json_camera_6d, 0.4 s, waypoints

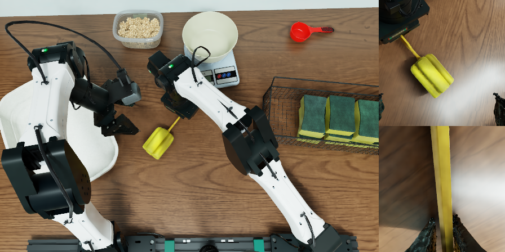R -19 -40 977, 4 36 93, 81 53 -24, 14. L -143 -25 792, 65 35 67, 21 77 -60, 82. Camera 915, -4 -34 -94
{"right": {"position": [-0.019, -0.040, 0.977], "rotation": [0.582, -0.768, 0.267, 0.812, 0.532, -0.239], "gripper": 0.014}, "left": {"position": [-0.143, -0.025, 0.792], "rotation": [0.730, -0.529, -0.433, 0.206, 0.774, -0.599], "gripper": 0.082}}

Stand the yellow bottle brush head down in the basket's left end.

{"right": {"position": [-0.018, -0.040, 0.977], "rotation": [0.585, -0.768, 0.261, 0.810, 0.534, -0.243], "gripper": 0.000}, "left": {"position": [-0.143, -0.025, 0.792], "rotation": [0.730, -0.529, -0.433, 0.207, 0.774, -0.598], "gripper": 0.083}}
